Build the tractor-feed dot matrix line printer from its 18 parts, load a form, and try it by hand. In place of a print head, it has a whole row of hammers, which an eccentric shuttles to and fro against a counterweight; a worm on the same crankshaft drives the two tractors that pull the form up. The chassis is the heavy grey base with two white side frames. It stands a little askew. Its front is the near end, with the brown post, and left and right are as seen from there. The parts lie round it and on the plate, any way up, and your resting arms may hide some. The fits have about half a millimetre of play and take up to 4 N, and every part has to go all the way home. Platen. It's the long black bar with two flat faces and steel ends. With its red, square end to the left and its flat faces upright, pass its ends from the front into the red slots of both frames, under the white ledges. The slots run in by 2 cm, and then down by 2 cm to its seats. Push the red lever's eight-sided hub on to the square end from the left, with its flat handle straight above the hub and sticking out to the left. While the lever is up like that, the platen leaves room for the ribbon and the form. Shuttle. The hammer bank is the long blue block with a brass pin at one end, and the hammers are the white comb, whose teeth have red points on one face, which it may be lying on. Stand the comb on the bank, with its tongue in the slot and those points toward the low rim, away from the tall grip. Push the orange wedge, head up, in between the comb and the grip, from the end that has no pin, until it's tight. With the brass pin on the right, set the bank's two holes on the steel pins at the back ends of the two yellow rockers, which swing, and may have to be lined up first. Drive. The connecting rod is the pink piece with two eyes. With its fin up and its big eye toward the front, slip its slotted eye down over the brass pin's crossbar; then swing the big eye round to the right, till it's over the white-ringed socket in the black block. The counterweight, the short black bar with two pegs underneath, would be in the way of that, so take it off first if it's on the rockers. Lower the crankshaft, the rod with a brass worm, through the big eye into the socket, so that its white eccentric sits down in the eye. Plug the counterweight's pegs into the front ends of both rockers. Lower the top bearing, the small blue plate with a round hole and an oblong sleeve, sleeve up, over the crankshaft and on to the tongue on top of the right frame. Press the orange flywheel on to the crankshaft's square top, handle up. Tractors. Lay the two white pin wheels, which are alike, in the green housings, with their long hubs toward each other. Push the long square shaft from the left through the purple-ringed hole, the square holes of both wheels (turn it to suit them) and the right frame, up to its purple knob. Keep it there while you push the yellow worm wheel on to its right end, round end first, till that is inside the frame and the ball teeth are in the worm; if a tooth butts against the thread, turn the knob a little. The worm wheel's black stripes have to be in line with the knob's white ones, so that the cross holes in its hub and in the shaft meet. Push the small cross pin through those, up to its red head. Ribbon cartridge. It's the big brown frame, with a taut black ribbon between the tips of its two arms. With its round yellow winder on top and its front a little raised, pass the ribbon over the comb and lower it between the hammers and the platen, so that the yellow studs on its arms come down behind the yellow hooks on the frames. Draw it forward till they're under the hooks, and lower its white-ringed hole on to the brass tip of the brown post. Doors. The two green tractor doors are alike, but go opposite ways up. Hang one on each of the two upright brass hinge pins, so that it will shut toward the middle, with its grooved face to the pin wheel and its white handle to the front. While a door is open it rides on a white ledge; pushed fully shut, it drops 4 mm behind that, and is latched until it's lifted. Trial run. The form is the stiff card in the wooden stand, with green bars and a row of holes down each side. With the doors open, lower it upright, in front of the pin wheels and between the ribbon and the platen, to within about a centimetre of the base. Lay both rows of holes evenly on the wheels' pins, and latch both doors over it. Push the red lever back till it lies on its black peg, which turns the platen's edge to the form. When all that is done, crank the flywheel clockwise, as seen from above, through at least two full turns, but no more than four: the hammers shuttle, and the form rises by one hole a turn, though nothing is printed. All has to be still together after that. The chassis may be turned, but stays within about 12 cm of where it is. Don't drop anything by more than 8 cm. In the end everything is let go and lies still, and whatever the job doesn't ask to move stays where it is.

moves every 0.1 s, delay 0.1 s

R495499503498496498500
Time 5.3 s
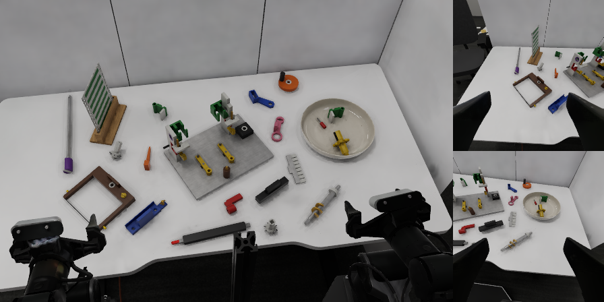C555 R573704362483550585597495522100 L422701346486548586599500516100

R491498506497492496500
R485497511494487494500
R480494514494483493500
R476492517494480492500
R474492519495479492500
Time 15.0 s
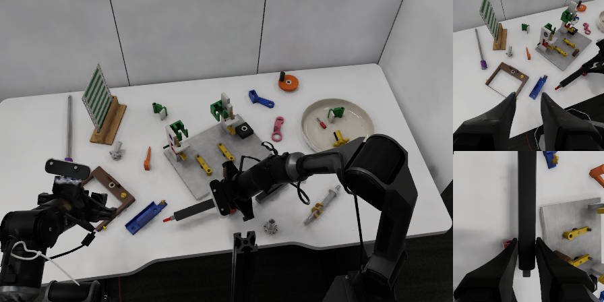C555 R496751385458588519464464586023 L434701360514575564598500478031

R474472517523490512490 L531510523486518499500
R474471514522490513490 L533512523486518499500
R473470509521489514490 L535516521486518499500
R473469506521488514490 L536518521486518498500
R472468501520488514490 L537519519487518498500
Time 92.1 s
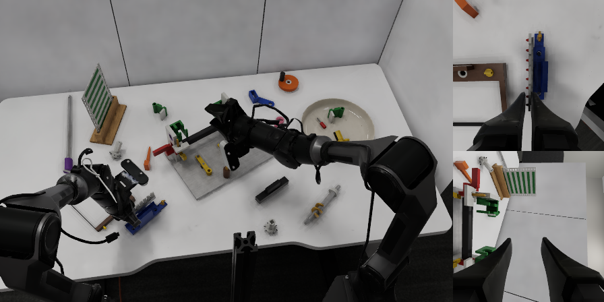C555 R488705417424525560480403514038 L441749374511598514571501430006

R533486507479516508500 L497503495
R534486505480517508500 L497502495
R534485503480517509500 L497502495
R534485501480517510500 L498502496
R534485499481517511500 L499501497
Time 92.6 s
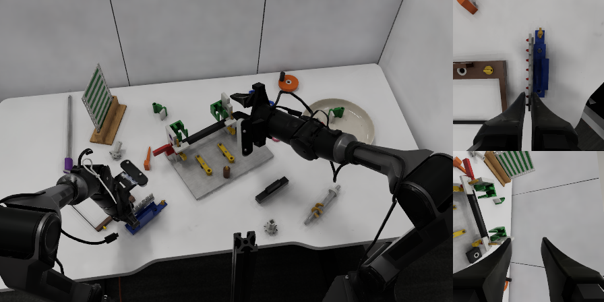C555 R504699419437536569497410544038 L440750373510599513571502430006

R533485497482517511500
R533485495482517511500
R533486493482517512500
R533486492482517512500
R533487490484517511500
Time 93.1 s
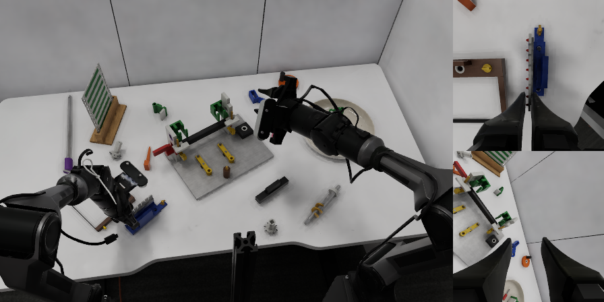C555 R518693417447544572521424562038 L440750373510599512571501430006

R533488488484517511500
R533489486484518512500
R533490485484517511500
R533491482485517512500
R532492480485517512500
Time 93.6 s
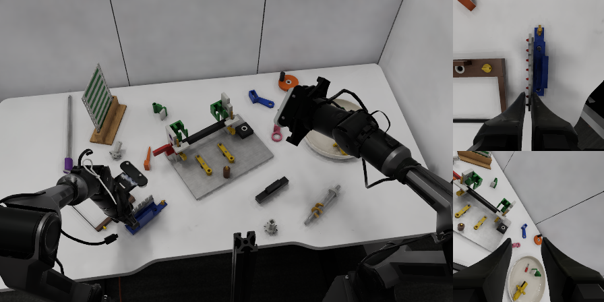C555 R532688412458552574546442567038 L440750373510599512571501430006

R531493478485518513500
R530495477484518513500
R530496476485518513500
R529496474485518513500
R528497472486518514500
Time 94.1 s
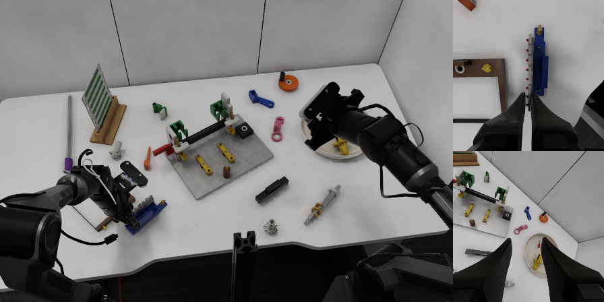C555 R545686403467560573570463561038 L440750373510599512571501430006

R527498470486518514500
R526500469486518514500
R523503470486517512500
R516503477489512509500
R513504480491510508500
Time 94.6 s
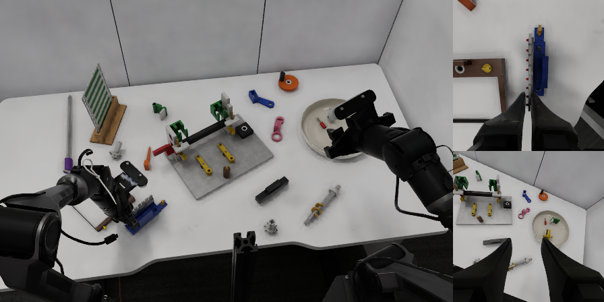C555 R557686392475566570588485546038 L440750373510599512571501430006

R511504482492509507500
R509505482492508507500
R508506484492507506500
R506508488494506505500
R503511491495504503500
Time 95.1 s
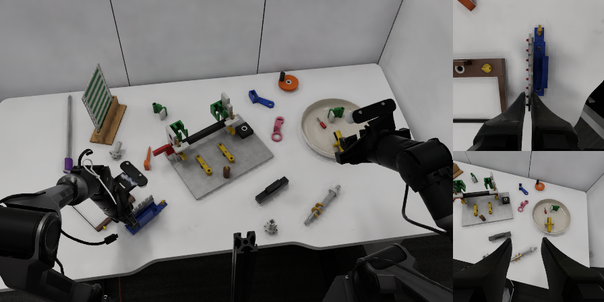C555 R562686385477569569593496535038 L440750373510599512571501430006

R502512493495503503500
R503511495495502502500
R503511496496502502500
R501509495497501502500
R499507496
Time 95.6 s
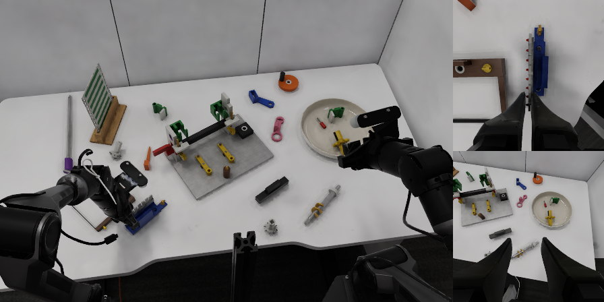C555 R564689383478570567595501530038 L440750373510599512571501430006

R498503498
R498501499
R498501499
R497500499
R498500499
hold
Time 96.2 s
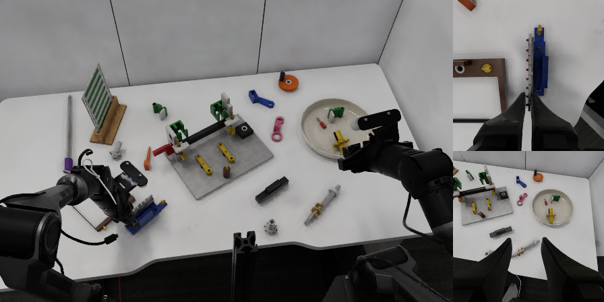C555 R564690383478571567595501530038 L440750373510599512571501430006

L501503500
L502506499
L503508498
L502506499
L502504502
L502502503
L502502503
